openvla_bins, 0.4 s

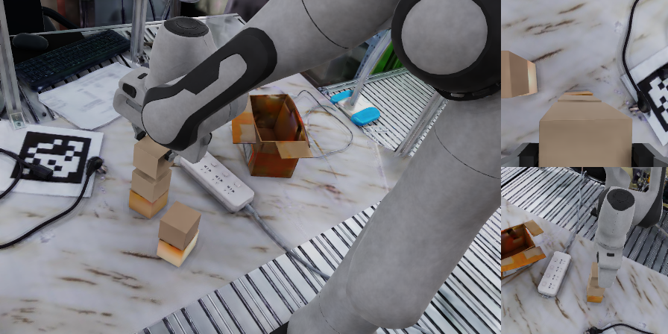R -192 -44 864, -33 62 72, -82 -56 10, 61. Camera 815, 24 -68 -69

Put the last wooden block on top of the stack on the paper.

126 135 135 128 128 128 67
